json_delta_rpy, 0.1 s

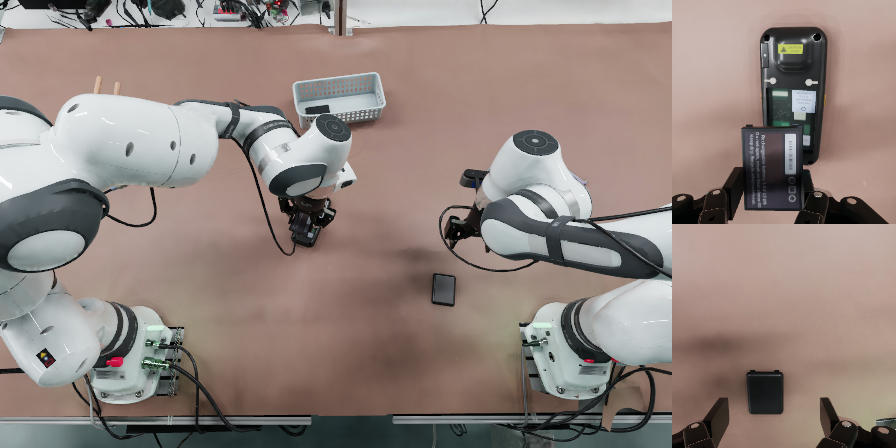R 182 -286 135, -21 1 -98, -13 -99 1, 76. L 261 115 90, -18 23 -96, -34 -93 -16, 49. Camera -98 28 1036, 35 0 -94, -1 -100 0

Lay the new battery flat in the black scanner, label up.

{"right": {"position": {"x": -9.9, "y": 5.4, "z": -8.6}}, "left": {"position": {"x": -0.1, "y": -0.4, "z": -1.5}, "rotation": {"roll": 0.0, "pitch": 0.1, "yaw": 0.1}, "grip": 0.11}}
